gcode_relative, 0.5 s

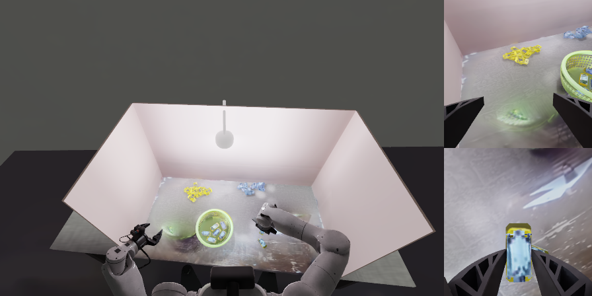R 399 -198 96, 7 -6 -100, -58 -81 1, 27. L 366 411 229, 76 -31 -56, -39 -92 -3, 90. Camera -52 13 1322, 68 2 -73, 1 -100 -2

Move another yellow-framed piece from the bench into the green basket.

T1 G91 G1 X9.9 Y58.1 Z12.4 A-0.7 B-1.5 C7.2 S14.0
